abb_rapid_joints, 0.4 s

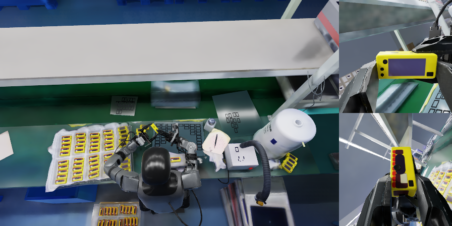R joints -28 -2 -13 2 77 65 27, 297 18 184, 37 87 33, 44 15 -88, 25. L joints -43 53 -63 18 -31 -63 2, 304 38 189, 43 -80 43, -67 -60 -45, 60. Camera -144 -36 1176, 49 -2 -87, -4 -100 0
T_ROB_R: MoveAbsJ [-28.0,-2.3,-12.5,1.8,77.5,65.4,27.3], vmax, fine, tool0;
T_ROB_R: g_MoveTo 24.9;
T_ROB_L: MoveAbsJ [-43.3,53.0,-63.4,18.1,-31.0,-63.2,2.4], vmax, fine, tool0;
T_ROB_L: g_MoveTo 60.0;

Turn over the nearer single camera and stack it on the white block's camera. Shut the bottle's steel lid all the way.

T_ROB_R: MoveAbsJ [-28.2,-2.2,-12.5,1.9,77.6,65.5,27.1], vmax, fine, tool0;
T_ROB_R: g_MoveTo 0.0;
T_ROB_L: MoveAbsJ [-43.1,53.1,-63.2,18.0,-30.7,-62.9,2.5], vmax, fine, tool0;
T_ROB_L: g_MoveTo 78.8;
